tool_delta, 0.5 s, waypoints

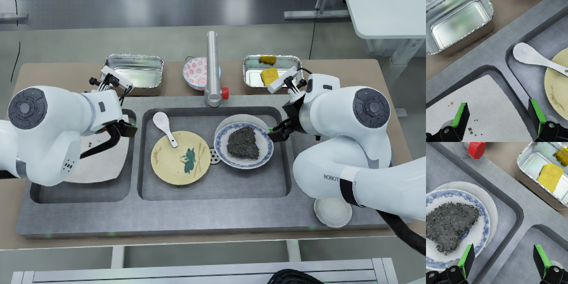R 199 761 477, -23 85 47, 75 -15 64, 81. L -236 763 475, 18 86 48, 88 8 -47, 80. Camera 878, 1 88 48, 100 -2 0

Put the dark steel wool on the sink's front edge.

R507486505500488513500
